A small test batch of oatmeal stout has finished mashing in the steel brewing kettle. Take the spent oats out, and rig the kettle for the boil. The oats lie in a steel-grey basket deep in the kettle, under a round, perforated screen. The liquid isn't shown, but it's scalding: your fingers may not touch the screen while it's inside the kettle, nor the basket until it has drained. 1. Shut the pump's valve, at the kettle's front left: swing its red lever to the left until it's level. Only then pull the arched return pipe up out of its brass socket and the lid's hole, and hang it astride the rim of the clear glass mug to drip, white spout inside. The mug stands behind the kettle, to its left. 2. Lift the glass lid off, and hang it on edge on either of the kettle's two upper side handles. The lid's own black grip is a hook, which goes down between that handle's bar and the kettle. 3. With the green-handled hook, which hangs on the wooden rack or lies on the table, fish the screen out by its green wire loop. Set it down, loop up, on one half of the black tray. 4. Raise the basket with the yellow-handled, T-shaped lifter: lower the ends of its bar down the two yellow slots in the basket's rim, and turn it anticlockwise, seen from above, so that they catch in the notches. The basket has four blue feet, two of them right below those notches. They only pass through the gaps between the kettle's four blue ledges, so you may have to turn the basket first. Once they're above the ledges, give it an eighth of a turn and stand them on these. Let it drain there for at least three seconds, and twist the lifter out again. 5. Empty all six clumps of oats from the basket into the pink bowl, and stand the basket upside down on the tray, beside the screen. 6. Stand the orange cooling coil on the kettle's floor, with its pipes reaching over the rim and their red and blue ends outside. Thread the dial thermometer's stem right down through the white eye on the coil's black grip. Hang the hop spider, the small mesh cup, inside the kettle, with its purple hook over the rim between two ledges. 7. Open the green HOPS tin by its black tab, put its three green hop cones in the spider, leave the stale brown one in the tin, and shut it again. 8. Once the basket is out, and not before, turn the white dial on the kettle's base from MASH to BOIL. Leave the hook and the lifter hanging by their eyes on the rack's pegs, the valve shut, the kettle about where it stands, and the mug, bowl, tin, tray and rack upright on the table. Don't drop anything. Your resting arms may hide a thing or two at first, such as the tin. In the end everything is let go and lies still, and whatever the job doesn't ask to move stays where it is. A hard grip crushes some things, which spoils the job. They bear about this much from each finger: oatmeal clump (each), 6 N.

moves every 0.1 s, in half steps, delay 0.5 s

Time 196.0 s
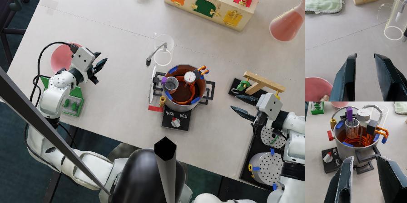C579 R553685284422541547552502585026e577666218 L461698322553551568577504437023e423688252

L401538411466480529500
L408556419466482529500
L425572433468486528500
L437580446469490526500
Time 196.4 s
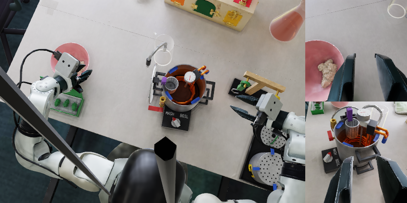C579 R553685284422541547552502585026e577666218 L447703311545567559582496442024e419682246

L457568464477494518500
L465552473485496515500
L479526487493498509500
L490510496496500506500
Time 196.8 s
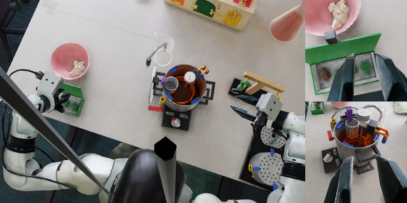C579 R553685284422541547552502585026e577666218 L430712294527585545589497454024e417677234

L496500502
L496498502
hold
L499498503
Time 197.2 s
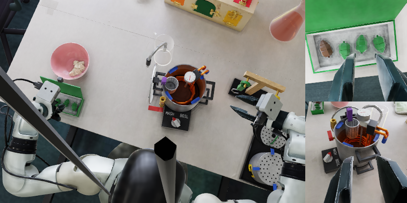C579 R553685284422541547552502585026e577666218 L423723288517592535591498459024e417676232

hold
hold
hold
hold
hold
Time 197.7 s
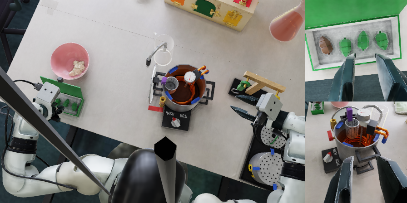C579 R553685284422541547552502585026e577666218 L422724287516593534591499459024e417676232

L504514505
L506526510
L508534510
L505530507
L502524504
L502520504
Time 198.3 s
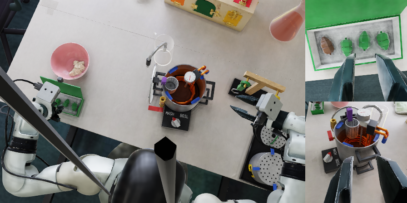C579 R553685284422541547552502585026e577666218 L422724287515593534591500459024e417677232

L500520504
L502520504
L502520504
L502516504
